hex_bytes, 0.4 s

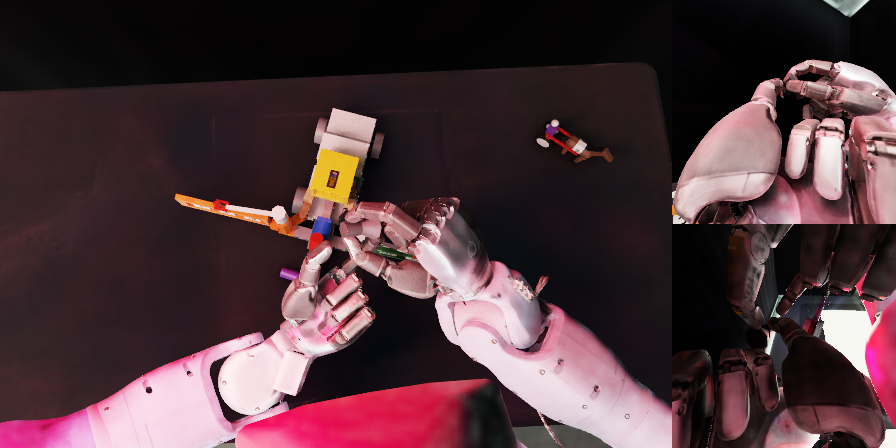R 16 638 128, -96 4 28, -19 64 -74, 14, tips -48 -78 196, -45 -100 196, -28 -75 101, -8 -76 93, 11 -84 84. L 18 668 110, 27 -85 46, 88 41 23, 50, tips -53 66 198, -51 127 197, -28 79 97, -7 80 91, 12 87 82. Camera 946, 0 98 20, 100 0 0

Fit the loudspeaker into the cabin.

800800800800800800FFF8008008008008008008008008008008008008008008008048018637E680080D75A800800800800800800800800800800800800800800800
